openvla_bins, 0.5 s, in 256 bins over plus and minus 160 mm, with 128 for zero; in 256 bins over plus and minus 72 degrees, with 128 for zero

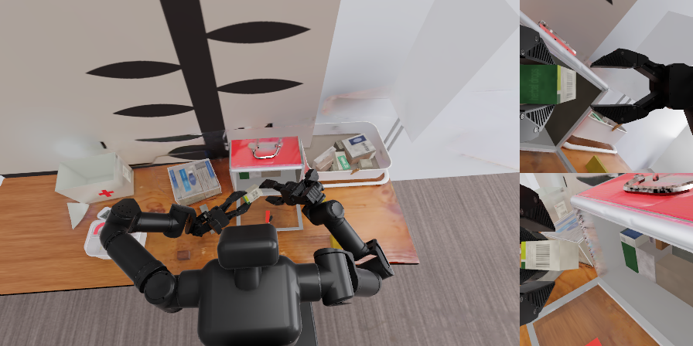R 21 82 1253, -70 1 72, 43 81 41, 62. L -58 107 1284, 79 -55 27, 43 81 41, 43. Camera 1357, -2 -51 -86

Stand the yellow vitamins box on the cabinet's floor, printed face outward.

107 127 150 128 128 128 141 128 128 128 128 128 128 91
